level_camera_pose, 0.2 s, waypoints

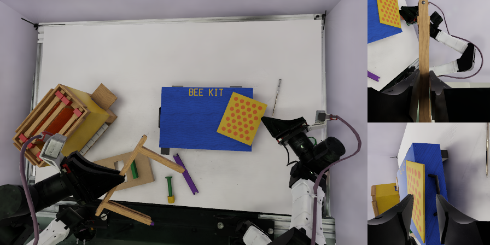R 171 799 47, -47 32 82, 37 92 -14, 35. L -223 523 -91, 86 25 43, 39 -88 -27, 14. Camera 896, -13 99 5, 99 13 0
R543700262453532582537592486035 L444631227586525543539412473014

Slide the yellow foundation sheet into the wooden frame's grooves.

R541701264454531583535592485034 L444631227586525543539412473000
